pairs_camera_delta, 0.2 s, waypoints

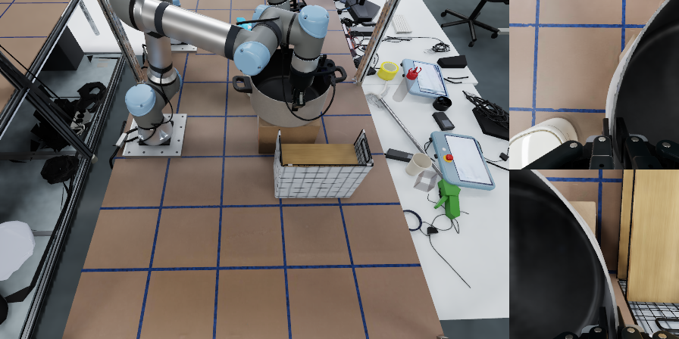R 140 -218 914, -2 51 86, 5 86 -50, 9. L 127 -470 1065, 22 49 84, 5 86 -51, 9. Camera 985, 1 -51 -86

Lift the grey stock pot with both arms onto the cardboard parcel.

R: position x=+2 y=+4 z=+0 rotation rx=-0.3 ry=+0.4 rz=-0.2 grip=-9 | L: position x=+2 y=+1 z=+0 rotation rx=-0.2 ry=+0.5 rz=-0.3 grip=-9
